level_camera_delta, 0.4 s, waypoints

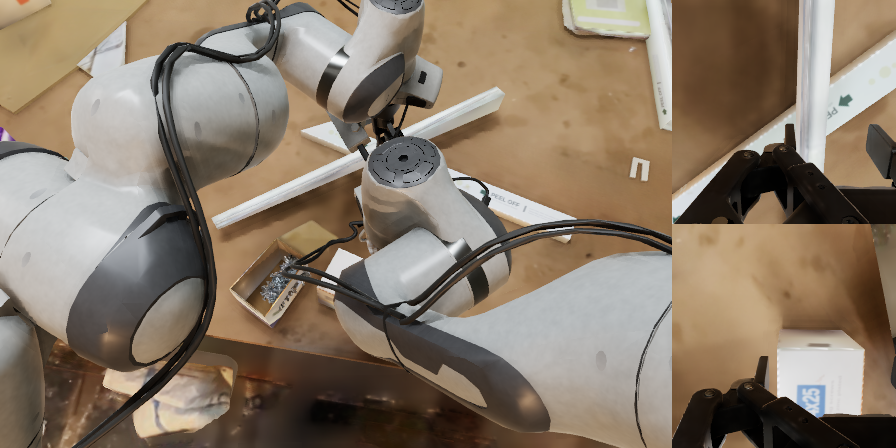R 102 719 232, 11 99 -5, -43 0 -90, 88. L 72 726 539, 0 99 14, -44 -12 89, 55. Camera 851, 0 90 43, 100 0 0

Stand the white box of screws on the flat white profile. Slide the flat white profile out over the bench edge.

R471501514504499508500 L499497500504500491501
